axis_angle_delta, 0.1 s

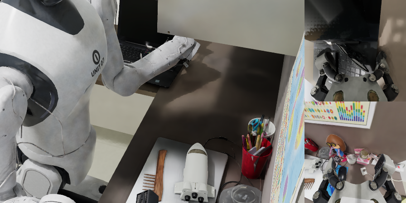R 459 -347 276, 94 25 -25, 25 -97 1, 120. L 144 705 32, -33 69 -64, 89 2 -45, 120. Camera 536 -710 967, -26 72 -64, 94 34 0

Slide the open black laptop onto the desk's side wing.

left position: -2.4 0.8 0.3; rotation: 0.17 0.24 0.96 2.6
